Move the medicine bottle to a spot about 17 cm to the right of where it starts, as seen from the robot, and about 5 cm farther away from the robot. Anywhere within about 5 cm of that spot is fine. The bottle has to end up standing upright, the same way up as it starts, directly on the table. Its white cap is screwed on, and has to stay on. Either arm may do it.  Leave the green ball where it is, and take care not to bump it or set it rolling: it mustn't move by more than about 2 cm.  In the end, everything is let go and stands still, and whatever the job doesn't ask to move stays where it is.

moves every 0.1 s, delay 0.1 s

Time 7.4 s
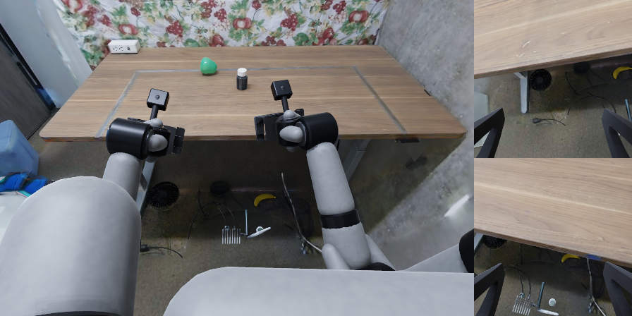C547 R524605386480557580597500525089e553601274 L447606373490565575597522493089e445599264

B518503500
B519503500
B519503500
B519503500
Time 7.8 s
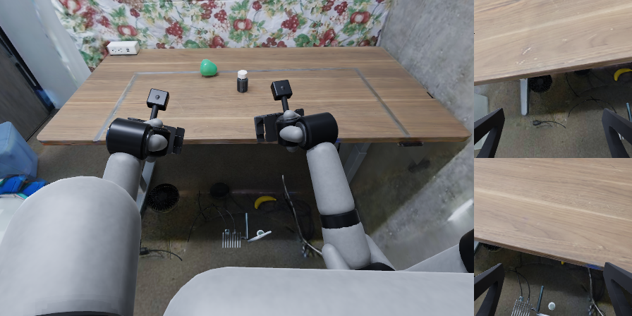C547 R524605386480557580597500525089e553601274 L447606373490565575597522493089e445599264

B519503500
B519503500
B519503500
B519504500
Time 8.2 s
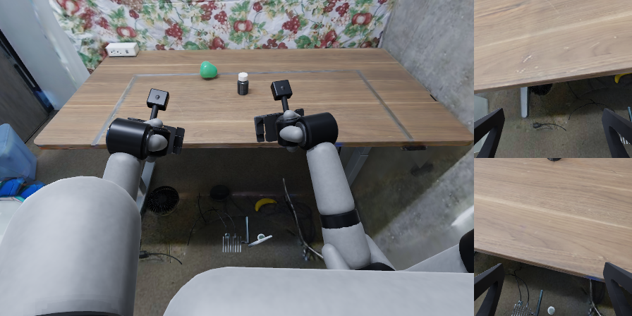C547 R524605386480557580597500525089e553601274 L447606373490565575597522493089e445599264

B519504500
B518504500
B518503500
B518503500
